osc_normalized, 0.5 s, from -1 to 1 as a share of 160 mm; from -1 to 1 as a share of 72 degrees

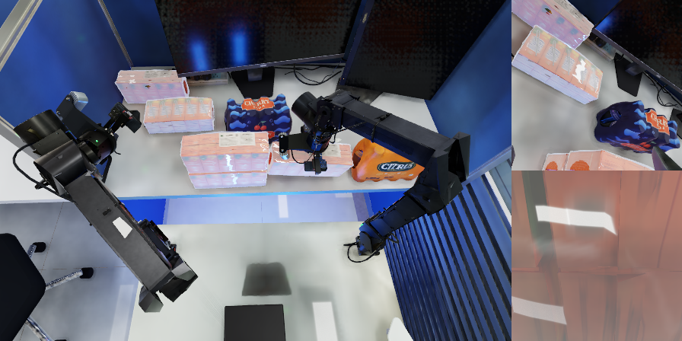R 240 -142 126, 9 2 -100, 100 -2 9, 69. L 215 323 320, 85 -15 -51, 24 -75 61, 88. Camera -181 38 828, 47 -2 -88, -3 -100 1

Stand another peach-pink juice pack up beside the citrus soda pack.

[0.199, 0.068, -0.103, 0.036, -0.043, -0.004, -0.15, 0.000, 0.000, 0.000, 0.000, 0.000, 0.000, -0.99]
